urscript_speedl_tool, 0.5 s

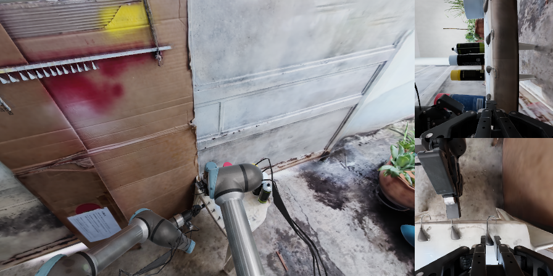R -10 1331 704, -10 99 -4, -50 -2 87, 17. L -26 1351 619, 81 13 57, -12 99 -6, 2. Camera 1371, 0 73 68, 100 0 0

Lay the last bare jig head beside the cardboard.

speedl(in_tool([-0.002, -0.002, 0.007, 0.00, 0.00, 0.00]), a=5) # right
rq_move(245) # right
speedl(in_tool([0.000, -0.001, 0.000, 0.00, 0.00, 0.00]), a=5) # left
rq_move(255) # left
